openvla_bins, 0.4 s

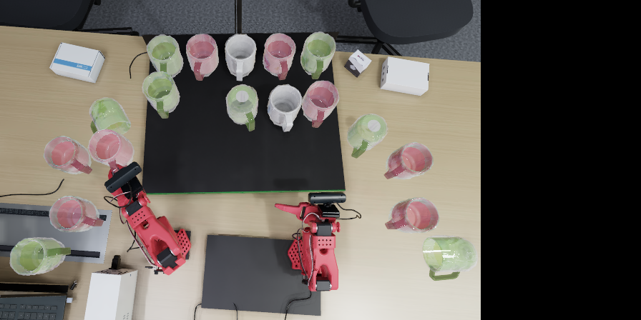R 184 124 865, 0 -18 98, 98 19 3, 116. L -332 29 816, -55 -54 64, 78 -60 16, 12. Camera 919, 0 -25 -97

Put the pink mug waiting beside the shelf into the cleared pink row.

128 128 128 128 128 128 255 141 82 80 127 136 155 0
